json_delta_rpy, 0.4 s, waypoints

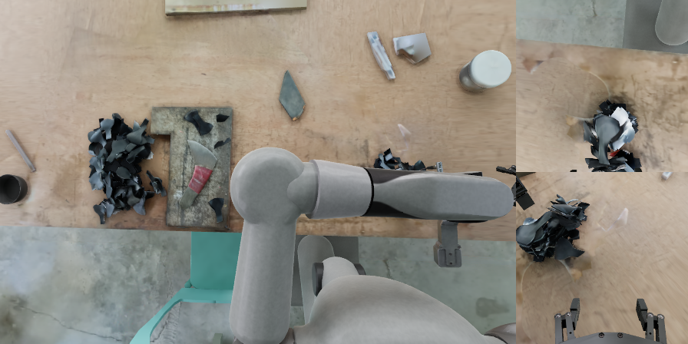R 299 -402 134, 39 58 -71, 82 -57 -3, 69. L 283 -183 155, 2 -22 -97, -10 97 -23, 69. Camera 301 192 855, 4 8 -100, -1 -100 -8

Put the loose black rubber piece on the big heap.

{"right": {"position": {"x": 0.1, "y": 0.0, "z": -0.1}}, "left": {"position": {"x": 2.6, "y": -1.8, "z": -1.1}, "rotation": {"roll": 1.5, "pitch": -1.9, "yaw": -1.5}}}
